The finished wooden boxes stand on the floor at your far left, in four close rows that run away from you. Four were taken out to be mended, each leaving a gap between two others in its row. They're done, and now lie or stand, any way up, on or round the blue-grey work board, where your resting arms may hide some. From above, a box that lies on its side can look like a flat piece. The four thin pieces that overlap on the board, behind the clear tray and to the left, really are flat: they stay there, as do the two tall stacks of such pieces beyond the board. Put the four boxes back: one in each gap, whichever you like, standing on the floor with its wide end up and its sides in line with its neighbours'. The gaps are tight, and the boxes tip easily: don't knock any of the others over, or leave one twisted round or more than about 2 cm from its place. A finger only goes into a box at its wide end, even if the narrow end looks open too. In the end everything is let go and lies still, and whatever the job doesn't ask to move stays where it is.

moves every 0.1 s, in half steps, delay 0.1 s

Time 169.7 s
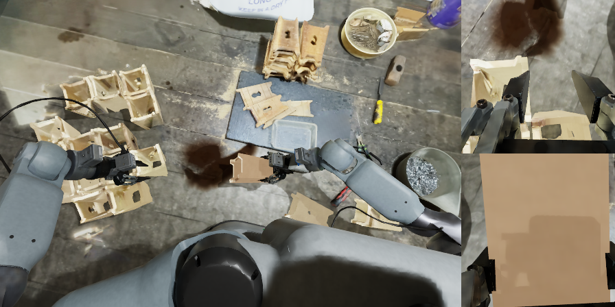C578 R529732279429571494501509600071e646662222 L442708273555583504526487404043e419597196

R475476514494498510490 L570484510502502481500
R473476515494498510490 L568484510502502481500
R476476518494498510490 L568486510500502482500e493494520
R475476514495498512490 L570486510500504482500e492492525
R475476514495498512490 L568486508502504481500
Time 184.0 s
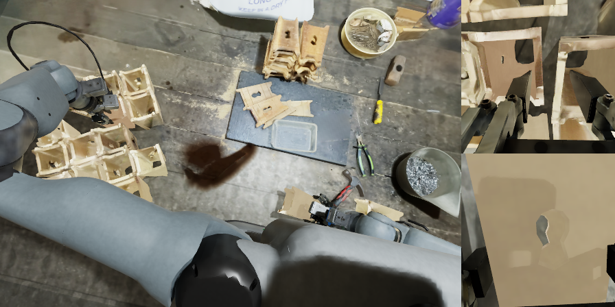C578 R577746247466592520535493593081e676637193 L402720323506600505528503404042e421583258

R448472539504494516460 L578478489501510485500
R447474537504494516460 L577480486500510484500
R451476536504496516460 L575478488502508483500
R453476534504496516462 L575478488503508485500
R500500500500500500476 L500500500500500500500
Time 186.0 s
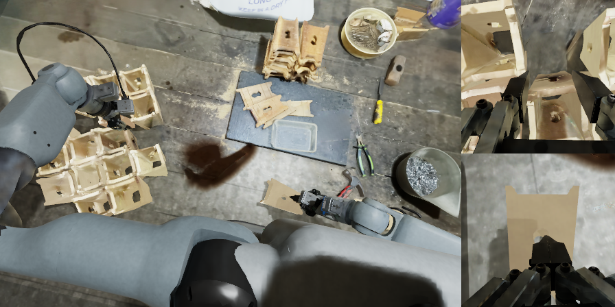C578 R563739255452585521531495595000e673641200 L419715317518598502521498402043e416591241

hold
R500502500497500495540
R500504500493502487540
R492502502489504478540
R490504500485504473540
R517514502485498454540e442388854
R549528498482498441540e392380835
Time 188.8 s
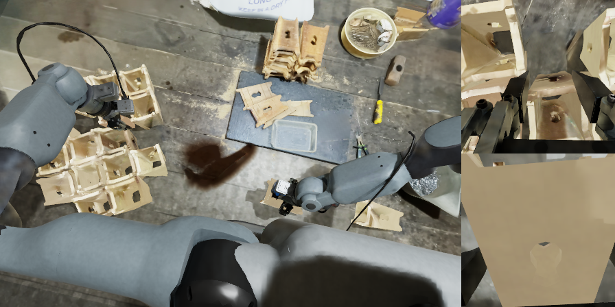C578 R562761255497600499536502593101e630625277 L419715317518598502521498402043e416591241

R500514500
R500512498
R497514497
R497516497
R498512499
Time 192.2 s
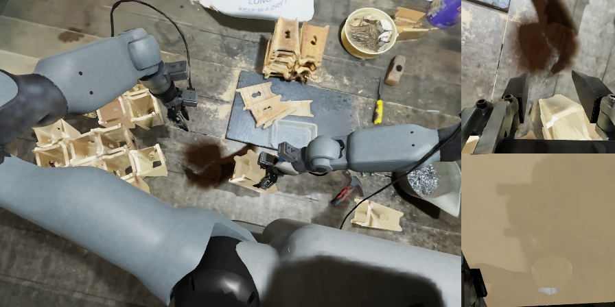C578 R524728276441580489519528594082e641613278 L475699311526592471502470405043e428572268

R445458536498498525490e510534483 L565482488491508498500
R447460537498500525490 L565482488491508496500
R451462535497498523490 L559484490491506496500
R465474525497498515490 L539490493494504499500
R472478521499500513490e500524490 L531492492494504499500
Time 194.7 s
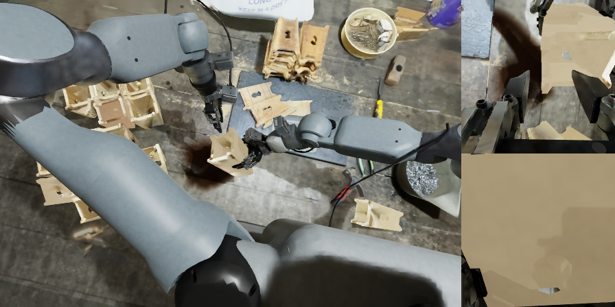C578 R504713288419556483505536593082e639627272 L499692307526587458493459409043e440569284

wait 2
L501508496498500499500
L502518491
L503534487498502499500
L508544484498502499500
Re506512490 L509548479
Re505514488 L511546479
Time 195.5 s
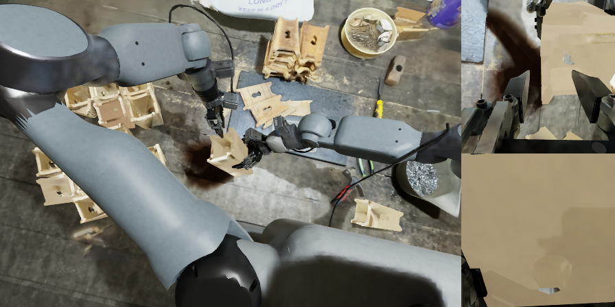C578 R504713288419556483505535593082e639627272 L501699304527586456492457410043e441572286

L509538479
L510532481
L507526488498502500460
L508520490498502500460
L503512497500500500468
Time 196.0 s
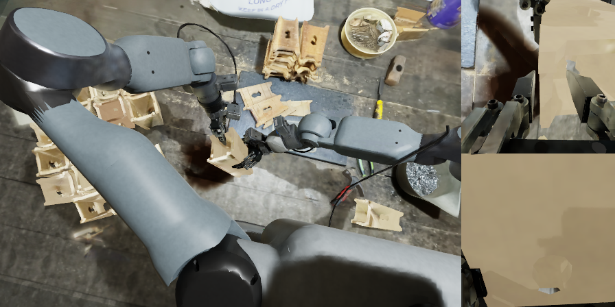C578 R504713288419556483505536593082e640628271 L503708299526585455491456411012e444575289

L500504500502500500488
L499502502502500500494
L498502500500500500494
R500498500500500502520 L498502500500500500494
R500498500500500502520
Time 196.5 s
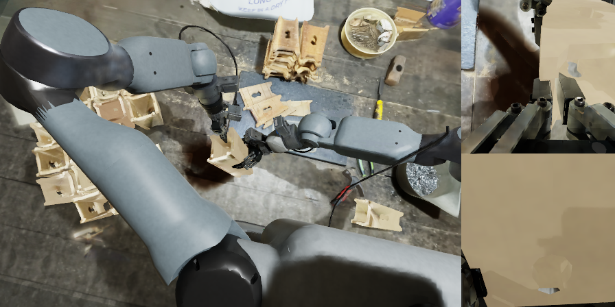C578 R504713288419556483505536593083e640629271 L504709299526585455491456411007e444576289

R511492503500500500518 L484496504502502500494
R524492505500500498506e523502486 L475492506504506501494
R542478511e539494482 L459486510505510503494
R550468511 L455480511507512502494
R559464513 L450480514509512502494
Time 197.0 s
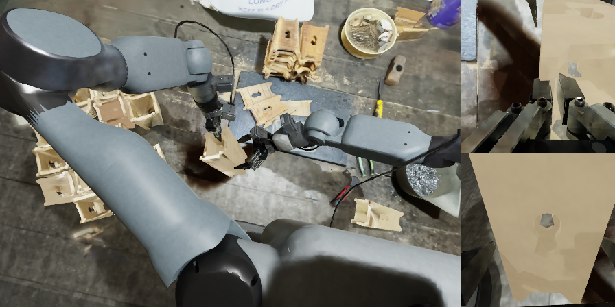C578 R511708289419556482504536593101e646627268 L496707301522588457486460410007e442574287

R561462512 L451480512507512502494
R563470505501502498500 L451480512507512502494
R566478501503502495500 L449482512507512504494
R567492488502500491500 L449482510507512504494
R570504481502500489500e547484464 L451480512507514502494
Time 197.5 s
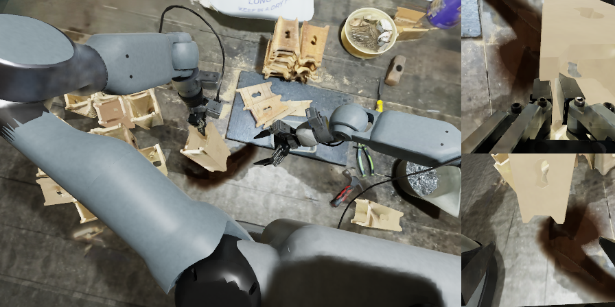C578 R525701290420558484506534594101e658620264 L483703304514591461477465409007e437570281

R568514473503500487500e546490460 L451480512507514502494
R563518472503502489500 L449482512509512502494
R560518469503502489500 L449482512509512502494
R565522470503502487500 L451484510507512502494
R565522470503500487500 L451484512507512502494
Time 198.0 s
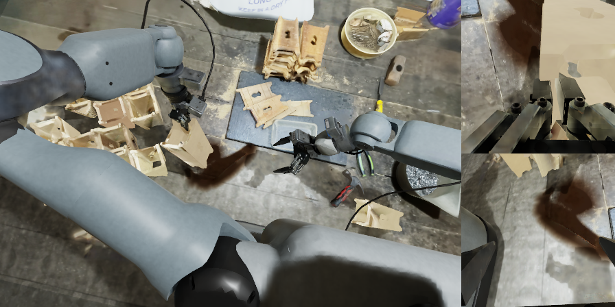C578 R542705284427566486510531595101e668615255 L470699307507594466466470411007e432568274

R563522470503500487500 L449484512507512504494
R565522472503502487500 L448484513507512504494
R565520470503502487500 L450486514509514502494
R565520470503502485500 L449488512509514502494
R563520470503502487500 L449486512507512502494
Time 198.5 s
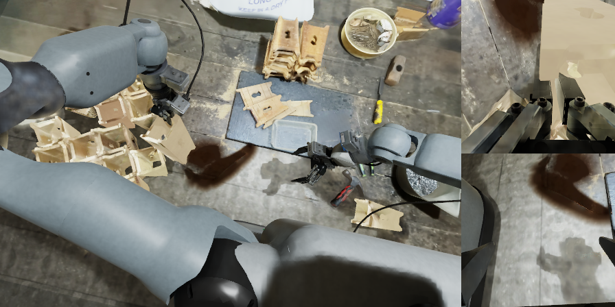C578 R560711277436576489515526596101e677609245 L455695311500596473455476414007e427567266

R563520470505502486500 L449488512507512502494
R565522470503502487500 L446488515509512504494
R563520470503500487500 L446490513509512504494
R565522472503502487500 L450490514509512502494e490496474
R565520470503502487500 L450490514507512502494e492494477
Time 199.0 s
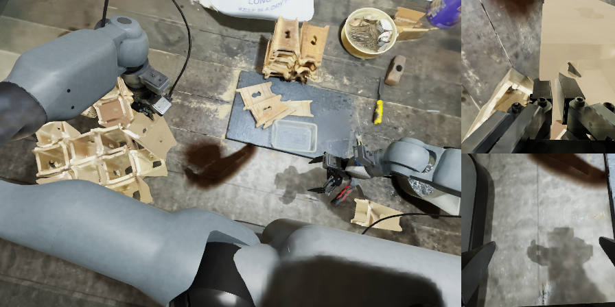C578 R575716270445583493518520596101e683605236 L442693314494598480445480419007e422570257

R565520470503502487500 L442490516507514504494
R563520472503502487500 L444492516509512504494
R565522470503502487500 L446494513509512504494
R565522470503502487500 L448492517509512502494e492496477
R565520470503502487500 L448492517509512502494e498486484
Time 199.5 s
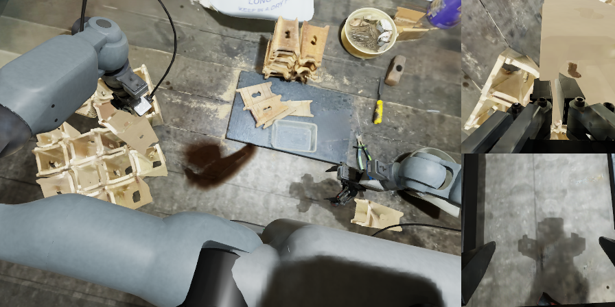C578 R592721263455589497521514597101e687600225 L428692318489599488436484425007e420570251

R565520472503502487500 L442492514510512506494
R565520470503502487500 L442494514510514506494
R565520470503502487500 L442494514507514504494
R565520470503502487500 L442494514507512504494
R565522472503502487500 L440494515509512504494
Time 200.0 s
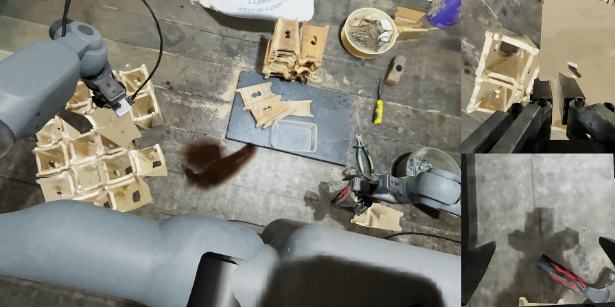C578 R608726256465594500523508597101e690597215 L414691322485599498427487433007e420566248

R565522470503502487500 L439496513509512504494
R565520470503502487500 L439496513508512506494
R564520468503502487500 L441496512507512504494e507480504
R565520470503502487500 L442496514507512504494e510478508
R564522468503502487500 L435498512508512506494
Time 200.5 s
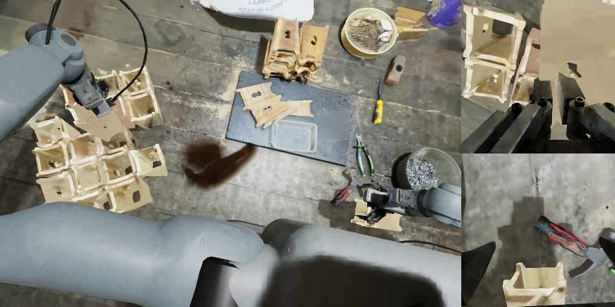C578 R624731249476597504524502597101e691594205 L400691326482598507419490442007e421563247

R564522468503502487500 L439502511507514504494
R566522468503504487500 L439500511507512504494
R566522468503504487500 L440500515509512504494e507490511
R566522466503502487500 L442502514509512504494e508490515
R564522468503502487500 L434500510508512506494
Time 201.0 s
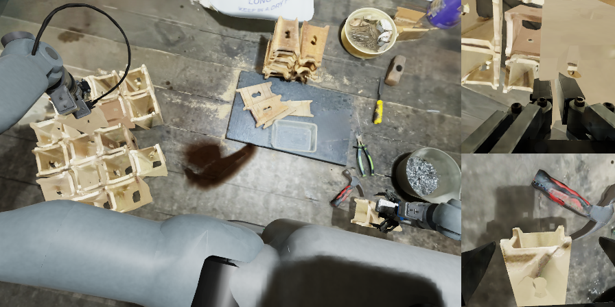C578 R640736243488599508525495597101e691591197 L387692329481597517413491452007e421561248

R558520469501502487500 L441500510508510506494
R542514478500502492500 L459500508505506505494
R537512481501502494500 L468500506503506503494e506496515
R535512483502500493500 L471500507505506503494e509494518
R531512482501500494500 L467496508503506503494
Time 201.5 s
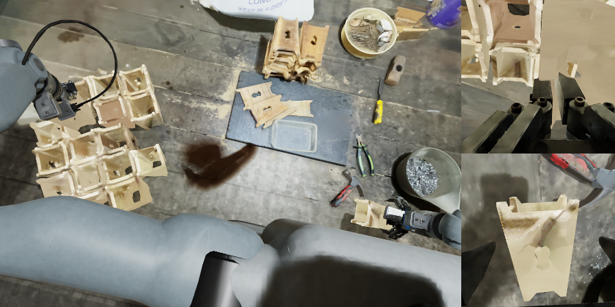C578 R650739239495599510526492596101e691590193 L378693331480595523410491458007e422562250

R525510484 L473496507503506503494
R522508489501502496500 L477496508
R516504490 L488498503
R512504489 L488500503502502501494e508494515
R512504491 L487498507e508494517
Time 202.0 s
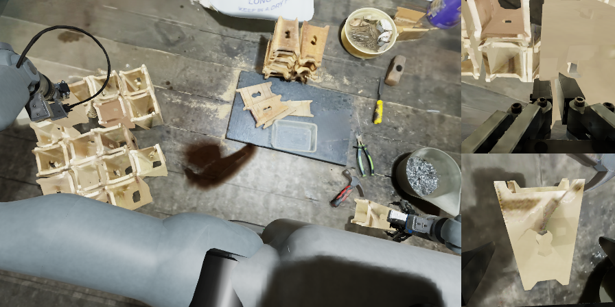C578 R654741237498599511526490596101e691590192 L373693332480595525408491461007e422562251

R516506490499500496500 L479496505502504501494
R518506488 L480494509504504501494
R514506490 L483496506
R509504494 L492500500
R505502495 L497498503
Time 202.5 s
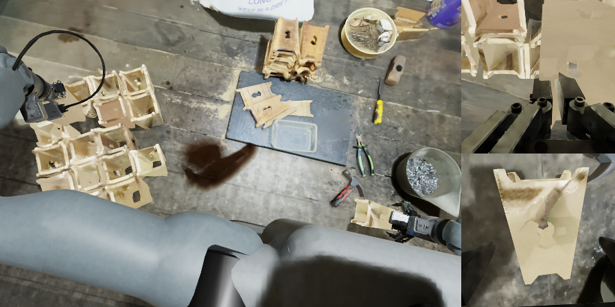C578 R657741235500599511526490596101e691590191 L370693332480594527408491463007e423562253

R503502495 L497498503
R503502495 L497498503
R501502498 L499498502e504494507
Le504494507
L499496502
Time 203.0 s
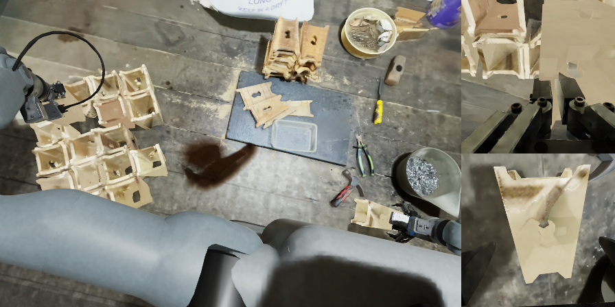C578 R657742235500599511526490596101e691590191 L370693332480594527408491463007e423562253

L499496504
hold
hold
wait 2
R502510501 L500512500
R505520505500498502500 L500522498
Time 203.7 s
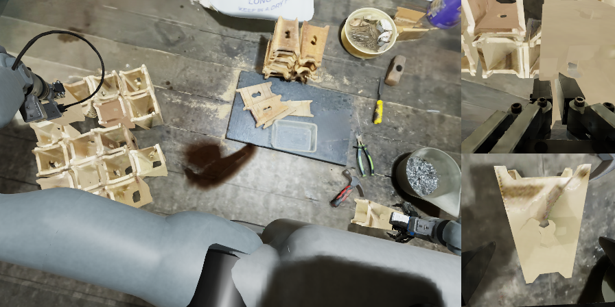C578 R657742235500599511526490596101e691590192 L370693333479594528408491463007e422564253

R505526505499498502500 L501544494
R507526504497498503500 L500558492
R506528507 L501566494502498500494
R508528506498498500500 L499566494
R505528505 L499566496e482574478
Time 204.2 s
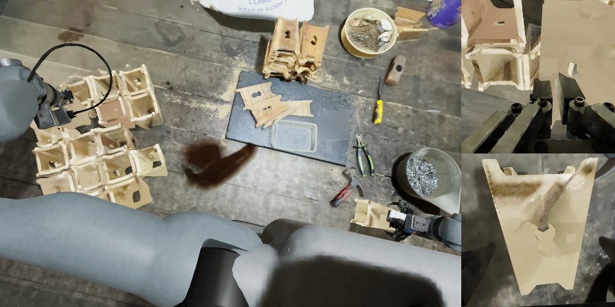C578 R658749237497600509524492597101e691594199 L370706332479594528408490463007e419578249

R503528503 L500564498e474628428
R501530504499498502500 L498564499
R501530504 L504564509505494497494
R503528505 L510554524507496496494e513582495
R500526502 L504552516e514550515
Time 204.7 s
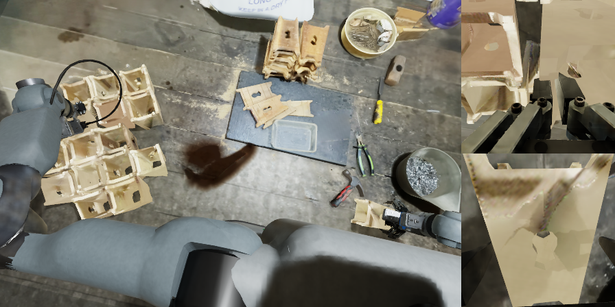C578 R659756237496600508524493597101e691598205 L369722331479594528408490463007e417605237

R499516502 L500538500
R501516504 L503538497
R499518504 L499534502
R499518504 L504540499
R499518502 L504532499e508514515
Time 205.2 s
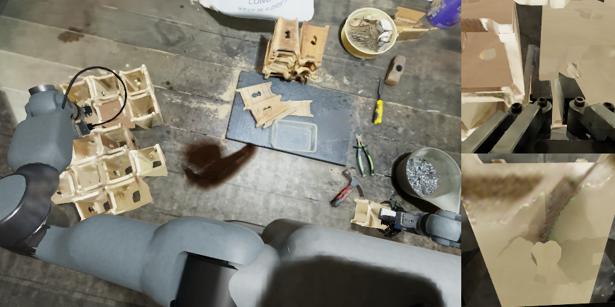C578 R658761237496600508524493597101e690602210 L369733332479594528408490463007e419614240

R499518504 L502522501e504504516
R499514504 L500520498
R501512504e498512499 L500516500
R499512504e498514499 L504518501
R499514502 L504516501
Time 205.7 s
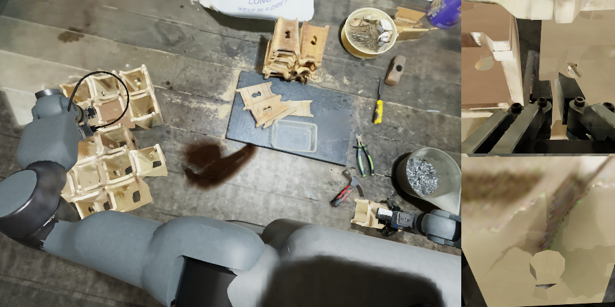C578 R658765238496600508524493597101e689605212 L369737332479594528408490462007e421617242

R499514504 L502516500
R499510504 L504512499e502498510
R499504504502500500460 L504508499500500500514e500494508
R499502502502500500460 L500502500499502502511
R499500502500500500460 L500500500500500500508
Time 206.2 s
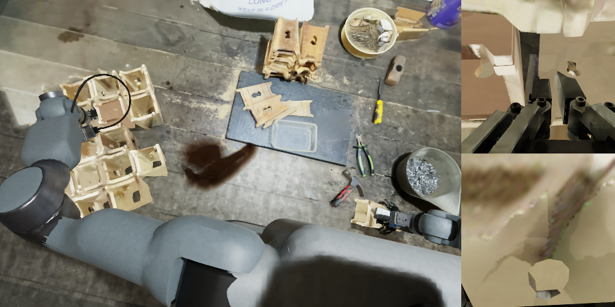C578 R658767238497600509524492597086e689607213 L370739332479593528408490462012e421618243

R499500502500500500460 L503504497
R499500502500500500460 L503504497
R499500502500500500460 L502502500
L502502500
hold
L504502499
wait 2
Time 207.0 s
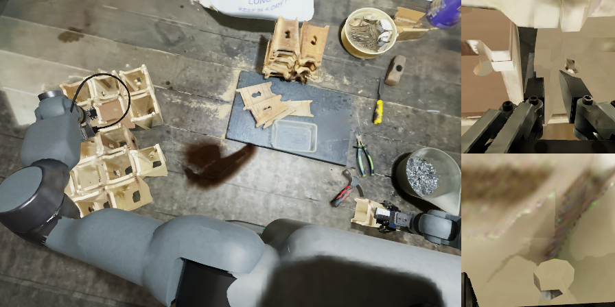C578 R658767238497600509524492597080e689607212 L370739332479593529408491462016e421617243

hold
hold
R499486502 L503490495
R499474502 L506476492
R491452504 L504456491
R483440506499498502490 L507448488
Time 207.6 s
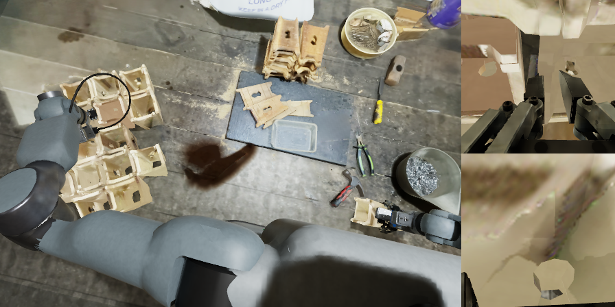C578 R658762238497600508524493597080e689604211 L371735330479594528408491461016e419611242

R458446514498496509490 L515448484
R444456524498496509490 L521450483
R434468524498496511490 L528456481497504497528
R431474529498494511490 L534462477495504495528
R430478525497494511490 L541474476494502493519
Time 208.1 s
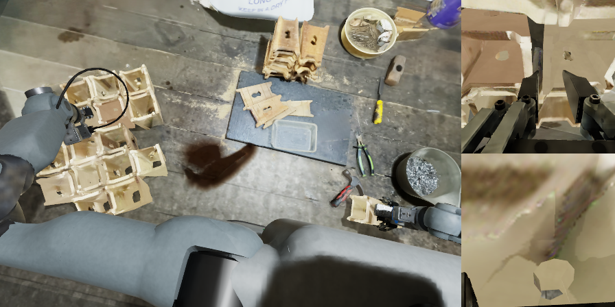C578 R647753241490599505521497598080e690600208 L375723327481594528408493461031e416592242

R427478530497494511490e497512513 L548482476494502491505
R430480527497494511490e497514513 L554488475495502489500
R430480525497494511490 L553488479495502489500
R429480523497494511490 L552490477495502487500e506466507
R430478527497494511490 L553488479495502487500
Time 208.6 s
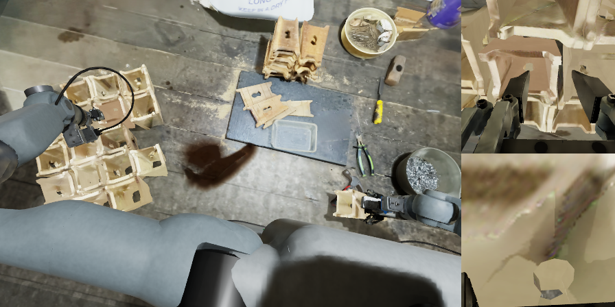C578 R630748247481598500516503599080e689602213 L387719321490596525408500462043e418577248

R432478527497494511490 L551486481495500489500
R432480527497494511490 L552486485497500488500
R432480527497494511490 L553488483497502486500
R430478527498494511490 L553488481495502487500
R432478527498494511490 L552486483495500487500
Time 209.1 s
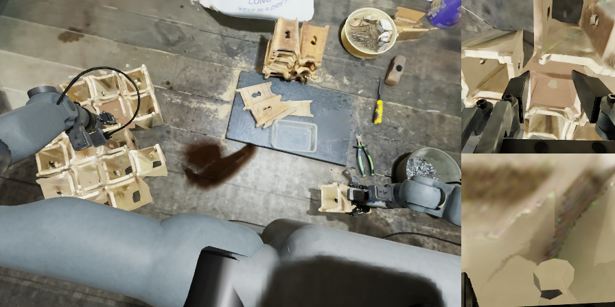C578 R611743253471596495510508599080e687606223 L402716316502598520408510462043e420569249

R432478525497494511490 L553486483497500486500
R432480527497494511490 L552486483497500488500
R435480528497494511490e485522530 L551486481495500489500
R434480526496494509490e484524528 L553486483495502487500
R434480526496494509490 L552486483497502486500
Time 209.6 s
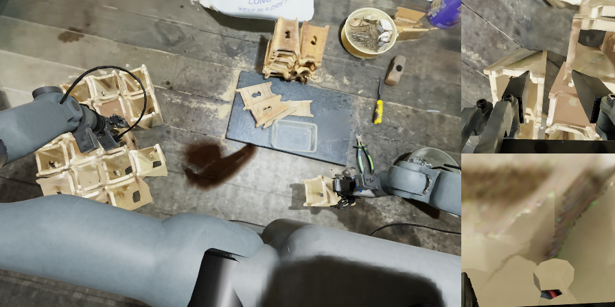C578 R594738259462592490504513599080e683610232 L415713311514598516410519461043e422564251

R432480525497494511490 L552486483497500488500e512476514
R434482526497494511490 L551486481495500489500e514476515
R434480526497494511490 L553488481495502487500
R434480526497494511490 L553488483497500486500
R434480526497494511490 L552486483497500488500
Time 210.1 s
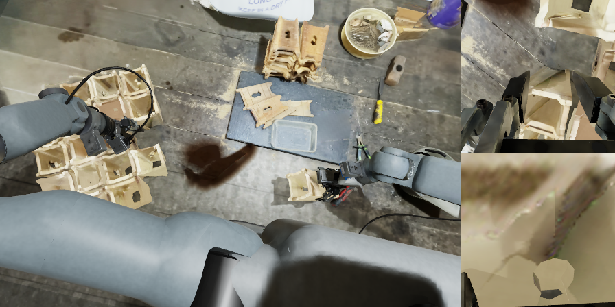C578 R577733264455587483497517598080e677615241 L429711307525596513413528460043e424559252

R434480526498496511490 L552486483495500487500
R434480526498496511490 L552486483495500487500
R434480524497494511490 L552486485497500488500e512484514
R432480525497494511490 L553486483497500488500e514482517
R434480526497494511490 L551488480495502487500
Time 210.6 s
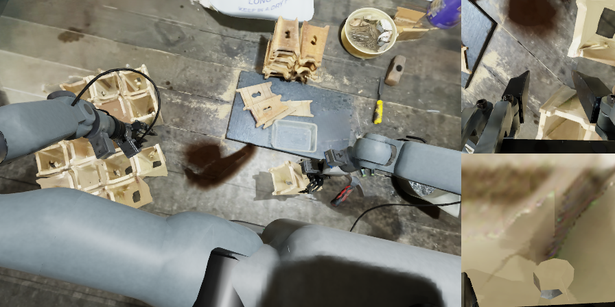C578 R562729269448583479492520598080e670619250 L441708303535593510416536458043e425557253

R434480524497494511490 L551488481497500486500
R434482526497494511490 L552486485497500488500
R434480526497494511490 L553486483497500488500
R434480526497496511490e459528524 L554484485497500486500e510490514
R434480526497496511490e458530522 L552486483495500487500e511490518
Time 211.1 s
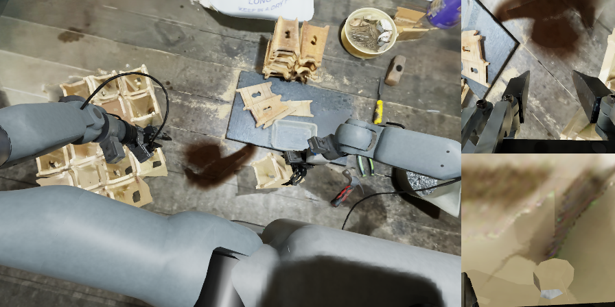C578 R543724275441576472484522596080e659624259 L456705297547588506422545457043e426555254

R432482525495494512490 L551488481495502487500
R432480527495494512490 L553488481497502486500
R435482528497496511490 L553488481497500488500
R436482526497496511490 L555486482495500487500e507496513
R434480526497496511490 L553486483495500487500e508496517
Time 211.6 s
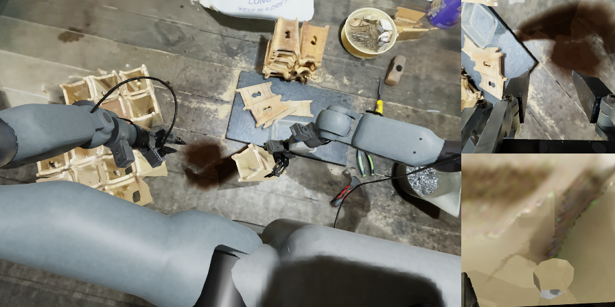C578 R528720280436569467478525594080e648629265 L467702293555583503426551455043e427554256

R434480526496496509490 L550488484497500488500
R442482524496496509490 L547488482497500488500
R461488518498496507490e464520505 L533492490498500492500
R469492516499498504490e471520501 L529492493498500492500
R468492514497498505490 L527492493498500492500e511498518
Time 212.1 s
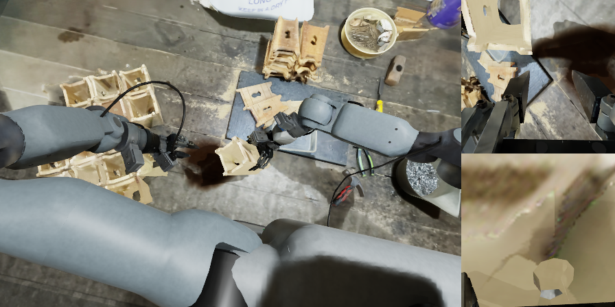C578 R514716285433563462472526592080e636633270 L478700289563578500432556453043e428555258

R470488511499498506490 L527494491499500494500e511496522
R476490512 L518496491499502496500
R482494509499500504490 L517494496
R487494505 L508496500
R491496504 L510498498500500498500e510496516
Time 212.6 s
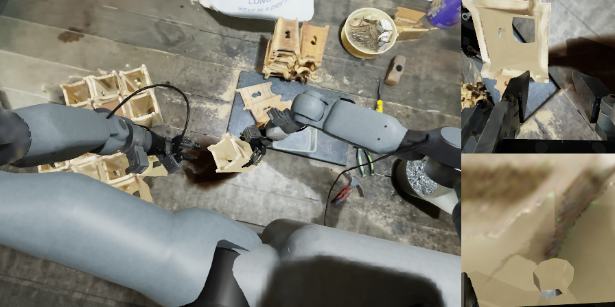C578 R508714286431561460470526592080e631635271 L483698287566575499434558453043e429554261

R489494505499498502490 L512498497499500496500e511496520
R483490504 L513496495
R483492508e485512497 L514496497500500498500
R489492507499500502490e490512494 L510496500
R494494501 L504498501
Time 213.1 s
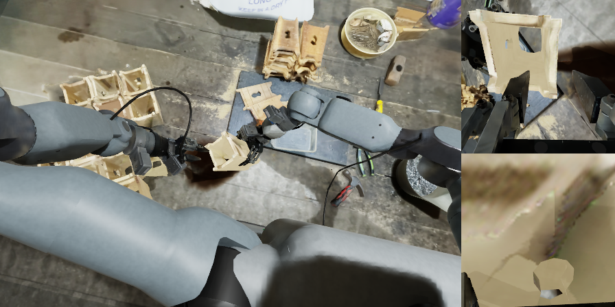C578 R506714287431560459469526591080e628636271 L486698286568573499435559452043e430554263

R498496500 Le507498511
R498496500 Le507498511
R498496500
R498496500
hold
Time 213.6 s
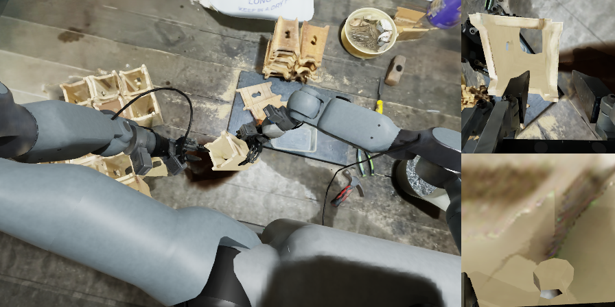C578 R505713288431559459469526591080e628637271 L486698286568573499435559452043e430555263

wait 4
L506508501500500498500
L513514501
L523526501
L532534503500500498500
L535536502e487546507
L533536502e490544509
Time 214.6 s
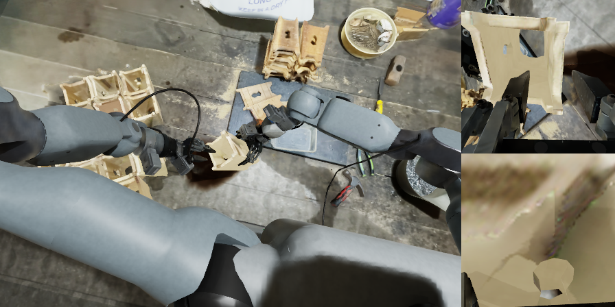C578 R505713288430559459469526591080e628637271 L493704287569572499436560452043e428562263

L529532499
L524526498
L516520500500500500460
L515516501500500500460
L506510501500500500468
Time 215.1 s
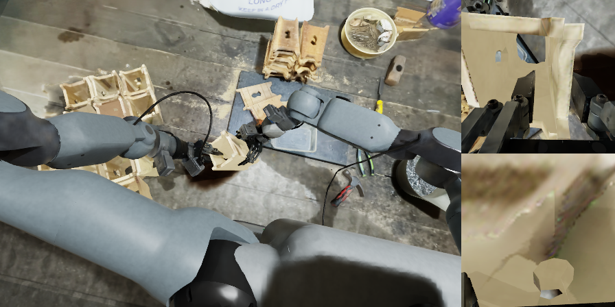C578 R505713288430559459469526591080e628637271 L498710287569572498436560452012e425569263

L502504500500500500488e504502507
L500500502500500500494e504498507
L500500502500500500494
R500498500500498500522 L500500502500500500494
R500498500500498500522
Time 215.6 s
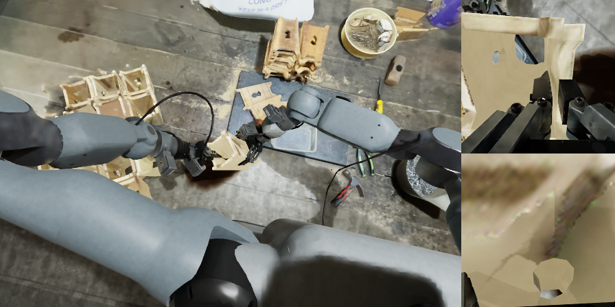C578 R506713288431559459469527591081e628637271 L499710287569572498436560452007e425570263

R507494504502500500519e507506494
R519494512502502500507e515504492
R531482517
R540476521 Le507496513
R546468530 L490492502497494503494e515478519
